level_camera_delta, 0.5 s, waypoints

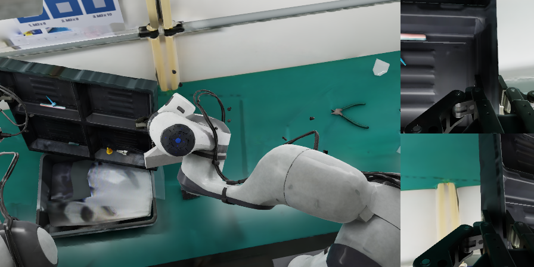R -134 924 487, -25 78 57, -96 -14 -23, 19. L -583 902 576, 10 69 72, -99 -1 14, 21. Camera 1260, 0 90 43, 100 0 0

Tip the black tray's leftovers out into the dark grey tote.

R493487409540498495481 L491484394540498493479
